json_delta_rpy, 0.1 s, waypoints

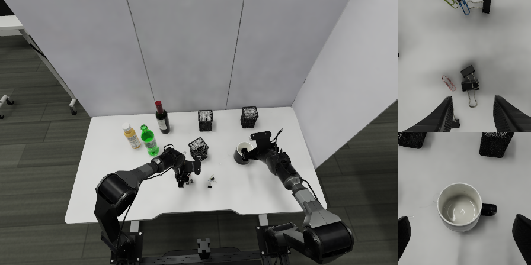R 334 -248 200, 64 12 -75, 18 -98 -1, 99. L 264 56 78, 0 -15 -99, -100 6 -1, 38. Camera -95 -14 1040, 53 0 -85, -3 -100 -2

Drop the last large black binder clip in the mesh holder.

{"right": {"rotation": {"roll": 0.2, "pitch": 0.1, "yaw": -0.7}, "grip": 1.00}, "left": {"position": {"x": -0.3, "y": -0.3, "z": -7.5}, "rotation": {"roll": 0.1, "pitch": 0.3, "yaw": -0.4}, "grip": 0.39}}
